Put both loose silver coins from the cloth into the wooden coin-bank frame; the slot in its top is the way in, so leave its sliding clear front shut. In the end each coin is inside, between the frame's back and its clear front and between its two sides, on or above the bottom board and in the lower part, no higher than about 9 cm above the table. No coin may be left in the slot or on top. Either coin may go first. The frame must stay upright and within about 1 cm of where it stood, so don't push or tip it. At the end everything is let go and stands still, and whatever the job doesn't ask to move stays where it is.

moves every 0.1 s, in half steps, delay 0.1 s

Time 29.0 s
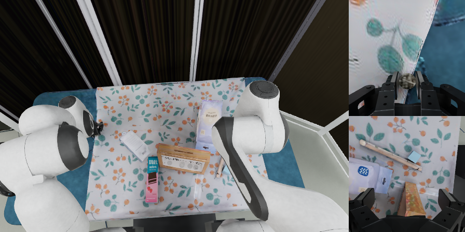C562 R554696325501600496505496400085e560608210 L392768365500600500406500466023e419622290

L502502496
L502502496
L500502496
L500502496
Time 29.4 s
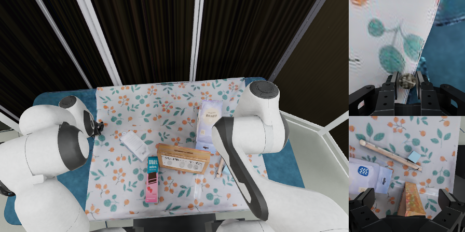C562 R554696325501600496505496400085e560608210 L392768365500600500406500466023e420622290

L498502496
L498500496
L498500496
L498500496
L498500496
L498500496
L504478496
L510458499496498498490
L542418506488498495490
L567380516485498491490
L594356524481500488490
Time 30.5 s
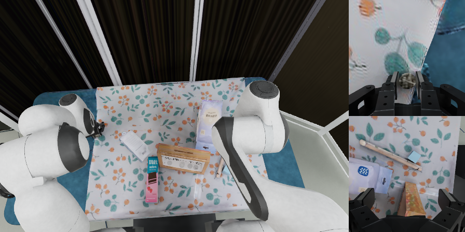C562 R554696325501600496505496400085e560608210 L396765363503600494406501466023e421620288

L610350525479500486490
L623360518475500486490
L627374513473500484490
L630390507469500483490
